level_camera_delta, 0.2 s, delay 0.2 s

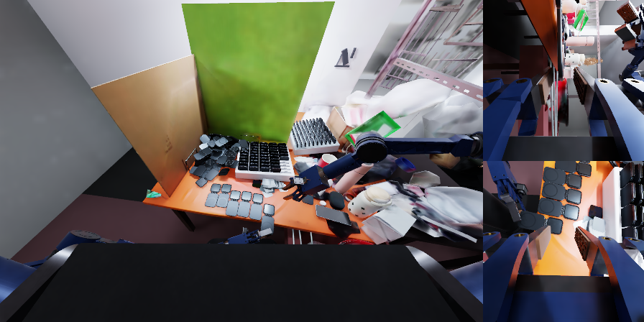R 198 538 306, -48 87 11, 8 -8 99, 37. L 118 675 181, 96 0 29, 0 -100 0, 29. Base. Camera 682, 0 73 68, 100 0 0

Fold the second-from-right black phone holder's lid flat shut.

R492484498499495503501 L501501500500499500471 B500500500
